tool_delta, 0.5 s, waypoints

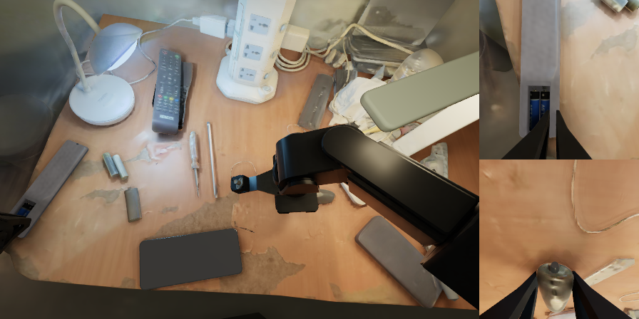R 167 464 130, 26 97 0, -2 1 100, 35. L -297 454 64, 18 89 43, 94 -2 -35, 7. Camera 480, 12 91 39, 99 -13 0

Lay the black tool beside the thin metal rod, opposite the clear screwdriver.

R523487468476510494477 L492494505501497500502
